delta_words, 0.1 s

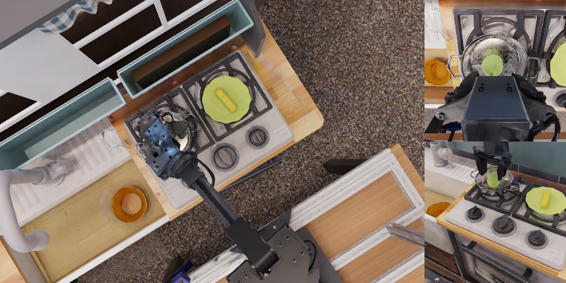R -86 800 38, 3 100 -2, 84 -1 54, 44. Camera 874, 0 100 4, 100 0 0

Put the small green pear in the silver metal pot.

R right 26 up 40 near 10 tipaway 0 open 1
